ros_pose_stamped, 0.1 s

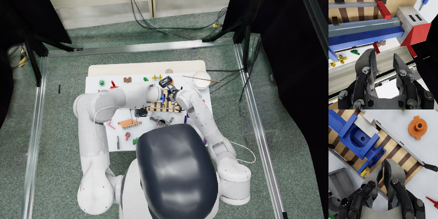R 503 -40 97, 47 37 -80, 56 -83 -6, 0. L 495 161 136, 35 40 -85, -12 91 39, 29. Camera 9 16 1235, 33 -2 -94, -5 -100 0
right_pose: {position: {x: 0.5031, y: -0.0402, z: 0.0973}, orientation: {x: -0.909, y: -0.271, z: -0.292, w: 0.119}}
right_gripper: {position: 0.0000}
left_pose: {position: {x: 0.4948, y: 0.1613, z: 0.1355}, orientation: {x: -0.020, y: 0.961, z: 0.206, w: 0.186}}
left_gripper: {position: 0.0288}

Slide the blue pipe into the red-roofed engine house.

right_pose: {position: {x: 0.5004, y: -0.0285, z: 0.0793}, orientation: {x: -0.913, y: -0.286, z: -0.263, w: 0.122}}
left_pose: {position: {x: 0.4946, y: 0.1671, z: 0.1408}, orientation: {x: -0.061, y: 0.959, z: 0.188, w: 0.204}}
left_gripper: {position: 0.0278}
